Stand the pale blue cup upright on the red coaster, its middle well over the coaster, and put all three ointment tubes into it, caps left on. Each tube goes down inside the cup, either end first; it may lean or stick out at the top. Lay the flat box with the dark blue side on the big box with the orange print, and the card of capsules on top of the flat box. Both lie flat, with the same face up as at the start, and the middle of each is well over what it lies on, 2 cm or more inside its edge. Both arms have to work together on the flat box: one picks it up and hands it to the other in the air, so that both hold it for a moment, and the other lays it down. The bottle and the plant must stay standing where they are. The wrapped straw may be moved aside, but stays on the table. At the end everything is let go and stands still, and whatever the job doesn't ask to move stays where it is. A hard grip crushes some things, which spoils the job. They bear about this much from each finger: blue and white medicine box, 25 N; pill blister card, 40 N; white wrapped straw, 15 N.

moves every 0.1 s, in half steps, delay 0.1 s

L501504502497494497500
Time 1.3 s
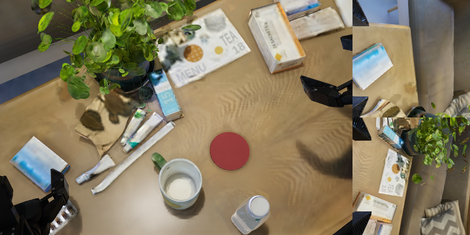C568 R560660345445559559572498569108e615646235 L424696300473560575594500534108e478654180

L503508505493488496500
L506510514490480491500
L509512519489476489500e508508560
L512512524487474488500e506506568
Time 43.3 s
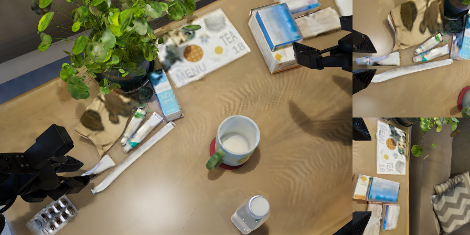C568 R563667364461565566586500551108e651594274 L449712305541587528555500417029e417614212

R499496504
R499496504
R499496504
R501498502
hold
L500500500506500493500
L500500500510498488500
L494502498508496486500
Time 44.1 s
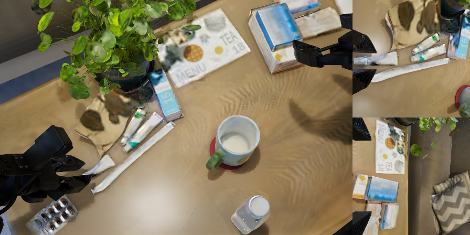C568 R563666364461564566586500551108e651594274 L450712305544585530555501417029e417615211

L496500501511498484500
L496498501513498483500
L494502498511496482500
L496502499511496484500
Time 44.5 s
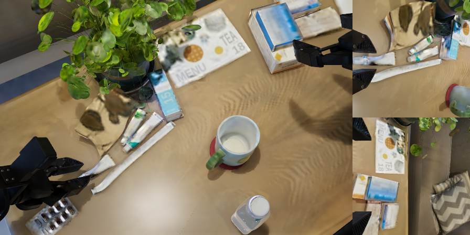C568 R564666364461564566586500550108e651594274 L449711305553577537556501417029e418617208

L496500501508498486500
L499514502505498491495
L499528504503498497495
L504530501500500500496
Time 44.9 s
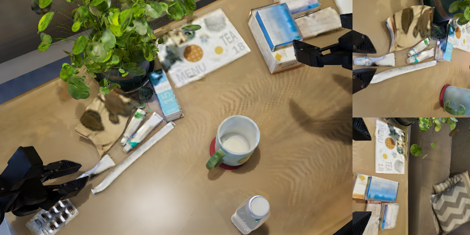C568 R564666364461564566586500550108e651594274 L449714304558570541558500418026e419620208

L500524500
L501514502
L502510499
L504504499501500498485
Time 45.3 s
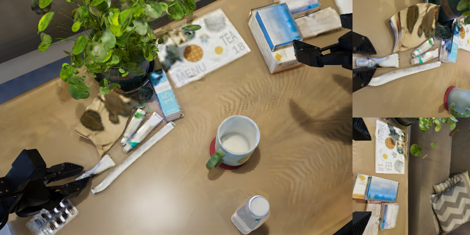C568 R564666364461564566586500550108e651594274 L448717305558571541558500418025e421622209

L504502499501500498485
L504502499500500500488
L502500501500502500495
L499476498
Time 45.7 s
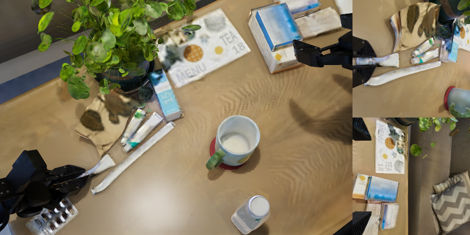C568 R564666364461564566586500550108e651594274 L449717305558570541558500418014e421622209

L495454496
L487440494502500501505
L483440493
L488462499
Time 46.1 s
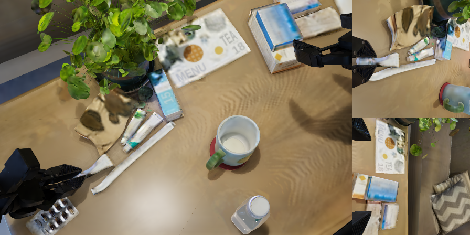C568 R564666364461564566586500550108e651594274 L447709302558571540557500418014e418618205

L495482505
L501494502
L499496502e504506495
L499496504e504508495
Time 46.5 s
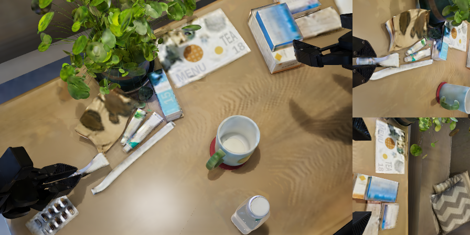C568 R564666364461564566586500550108e651594274 L446707302558571541557500418014e416616204

L499496504
hold
hold
hold
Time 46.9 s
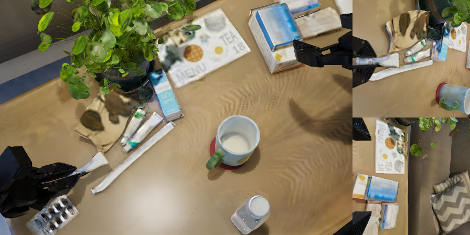C568 R564666364461564566586500550108e651594274 L446706303558570541557500418014e417617203

hold
hold
hold
L512492503503506505500
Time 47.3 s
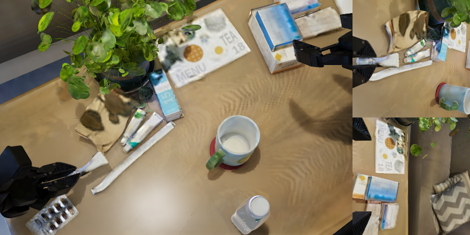C568 R564666364461564566586500550108e651594274 L446706303558570541557501418014e417617203

L524484505506512510500
L539470511510520517500
L545466508511526522500
L553458513513530522500
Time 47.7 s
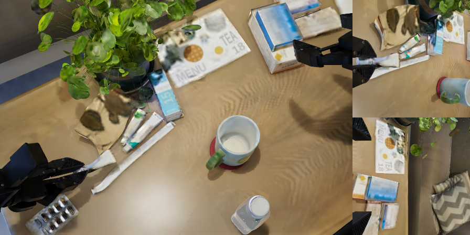C568 R564666364461564566586500550108e651594274 L452702304556574538548509413014e416615203

L551458512514530525500
L551458510514530525500
L553460511513530522500
L553462511512530524500
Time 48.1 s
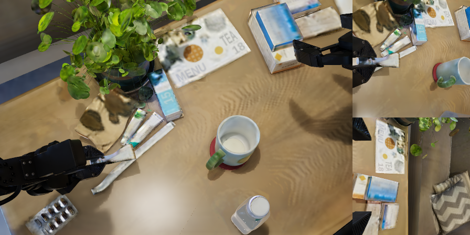C568 R564666364461564566586500550108e651594274 L462694307550579535526525407014e415612206

L557460512512530524500
L557462512513530522500
L554464513513530522500e506498531
L553470511512530524500e507500533
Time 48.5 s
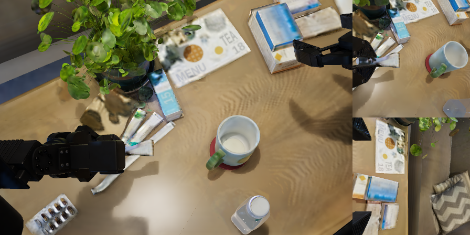C568 R564666364461564566586500550108e651594274 L472687310543585532500535406014e415609212

L556468514514528523500
L556470514514528523500
L555476511512530524500
L555478511512530524500
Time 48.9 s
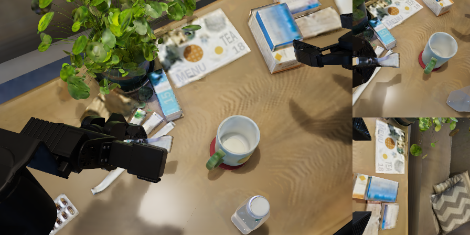C568 R564666364461564566586500550108e651594274 L483680313534588533475542413014e417608220

L553482513512530524500
L553484511512530524500
L553486511512530524500
L556490509512530524500
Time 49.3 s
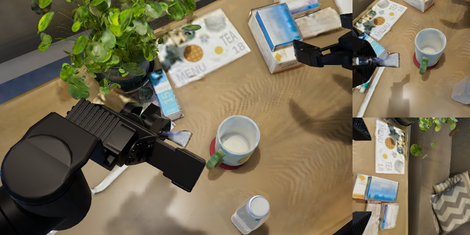C568 R564666364461564566586500550108e651594274 L495676316524590535448543426014e421606231

L553492511512530524500
L553496511512530524500
L549498511512530524500
L549500510512530524500
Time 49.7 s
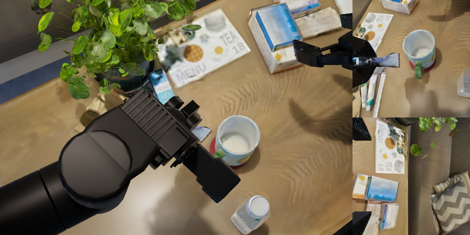C568 R564666364461564566586500550108e651594274 L506674319517590539427538443014e427603242

L549500511511530526500
L551500512511530526500
L548498513512530524500e546494544
L546500513512528524500e547496540
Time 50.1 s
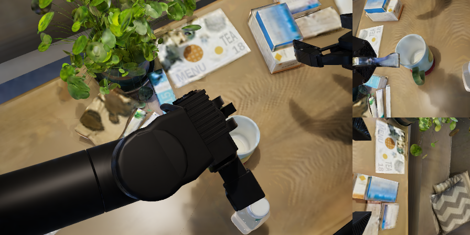C568 R564666364461564566586500550108e651594274 L515673321511589544413530461014e435600251

L548500513512528524500
L543516508509524521500
L534534505508516517500
L519554497504508509500e528538506
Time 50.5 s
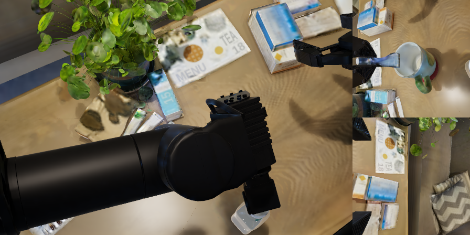C568 R564666364461564566586500550108e651594274 L525674323506587550404519480014e444599257

L513564489e519552493
L505548489
L507540491
L505538495
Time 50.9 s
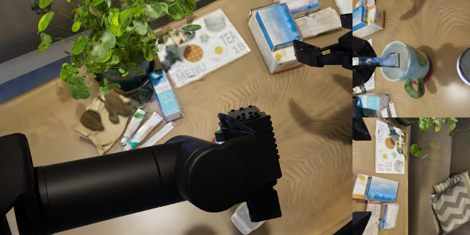C568 R564666364461564566586500550108e651594274 L528683323506586550403517482014e448606258

L505542491
L502530492e506534487
L502526494e504536485
L503524497
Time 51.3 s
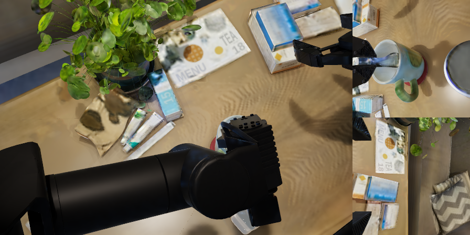C568 R564666364461564566586500550108e651594274 L529690321505586550403516482014e450611257

L501520498
L502516499
L501518496
L501520496e506526487
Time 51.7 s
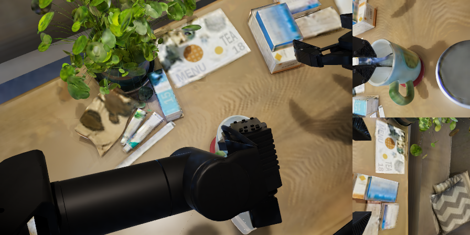C568 R564666364461564566586500550108e651594274 L530692321506586550403517482014e451614255

L499520496e504530485
L499512496498498499514
L496504499498498499508
L496502501500500500505
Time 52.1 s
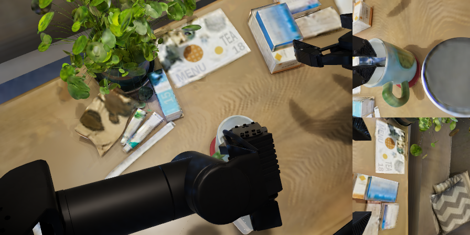C568 R564666364461564566586500550108e651594274 L531694321505586550403517482022e451617254

L496502501
L496504501
L496504499
L496502499
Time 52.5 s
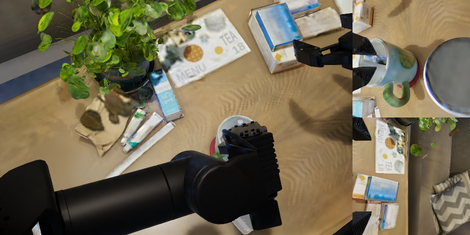C568 R564666364461564566586500550108e651594274 L530694321506586550403517482022e451617254

hold
hold
hold
L498476499
L496452501
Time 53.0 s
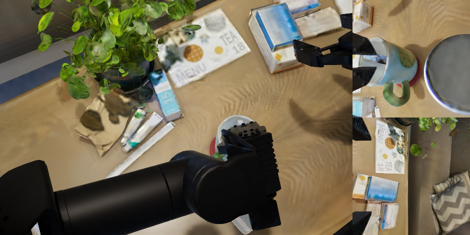C568 R564666364461564566586500550108e651594274 L530694320505587550403516482022e450617253

L486448506497488489500
L474458505493478479500
L465484501492474475500
L468500497493474473500e466534451
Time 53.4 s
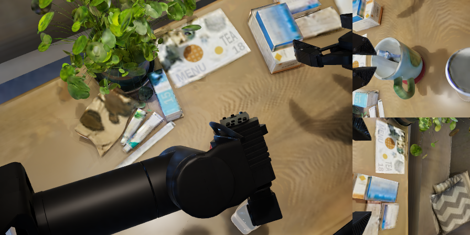C568 R564666364461564566586500550108e651594274 L526687320508588547407524473022e446616251

L466512495489472472500e471538448
L468512495489470472500
L468508497491472473500
L468510495491472473500
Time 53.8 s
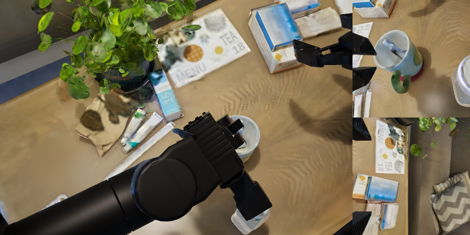C568 R564666364461564566586500550108e651594274 L519689319517588543422539452022e439623240

L464510496490472475500
L466510495489472474500
L466508497491472473504
L465508499491472473500
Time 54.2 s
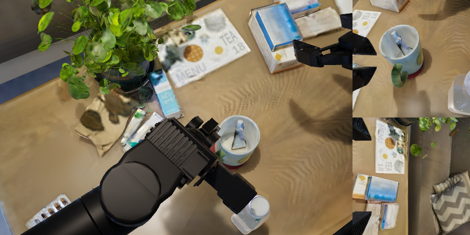C568 R564666364461564566586500550108e651594274 L512691318526587541441548435022e435626232

L464512496490472475500
L463510498490470475500
L464510496491470473500
L463510498491472473500
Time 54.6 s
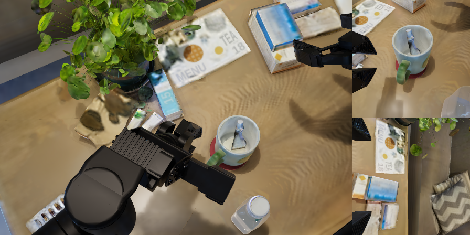C568 R564666364461564566586500550108e651594274 L506694317533585541461552424025e432629224

L462512496490472475500
L461512498490472475500
L461512498489472474500
L459512499489470474500
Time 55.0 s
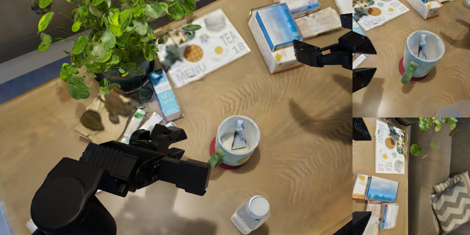C568 R564666364461564566586500550108e651594274 L500696316541581542486551415025e430631216

L459512499490470475505
L459514497490472475505
L459514497490472475500
L459512497490472475500
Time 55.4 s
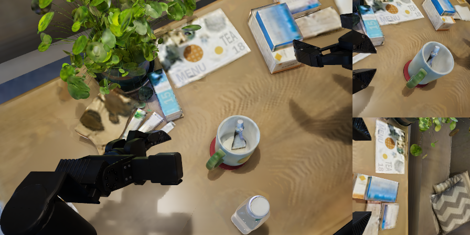C568 R564666364461564566586500550108e651594274 L493698315547576545513545411029e430633208

L459512497490472475500
L459512497490472475500
L459512497490472475500
L459514497489472474500
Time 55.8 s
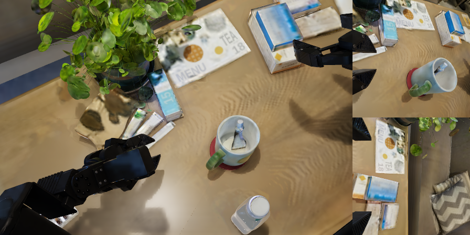C568 R564666364461564566586500550108e651594274 L486701314552569550537534414030e430634202

L459514497488472476500
L459512497490472476500
L457512496490470475500
L457514496490470475500
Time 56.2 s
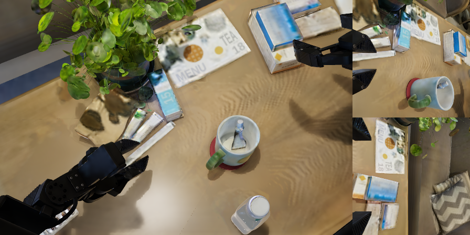C568 R564666364461564566586500550108e651594274 L479703313554564555558519421030e431636197

L460516495490472476505
L464514496491476479505
L475510499496484486500e514512487
L487512501498492493500e516512496
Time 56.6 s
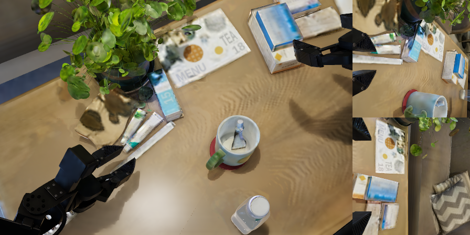C568 R564666364461564566586500550108e651594274 L472706312554559560573504431034e433637193

L498514501
L495516503
L495514503501498498500
L496516501
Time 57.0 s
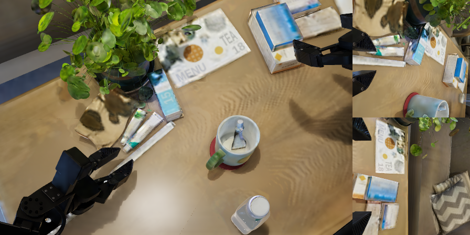C568 R564666364461564566586500550108e651594274 L471708312554558561574502433034e435639193

L498516499499498498500
L498514499
L502508501
hold
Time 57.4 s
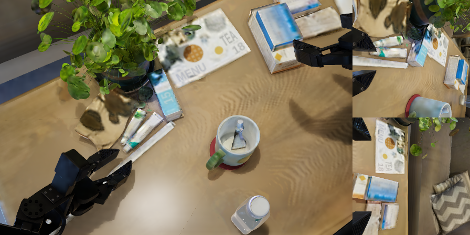C568 R564666364461564566586500550108e651594274 L470711312554557562575501434034e436640194

hold
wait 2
L502520499499498498500
L503538497
L503540497
